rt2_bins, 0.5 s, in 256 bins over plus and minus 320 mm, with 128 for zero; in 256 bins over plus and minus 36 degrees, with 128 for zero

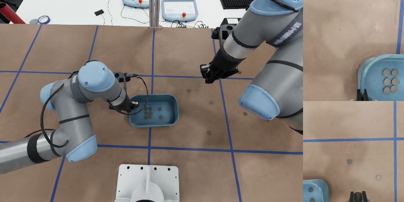R 471 -246 191, 0 0 -100, 0 -100 0, 18. L 372 99 68, 1 -11 -99, 7 -99 11, 7. Camera 199 -14 647, 36 1 -93, 3 -100 0

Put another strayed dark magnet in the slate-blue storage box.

0 120 144 139 128 128 129 255 128 128 128 128 128 128 255
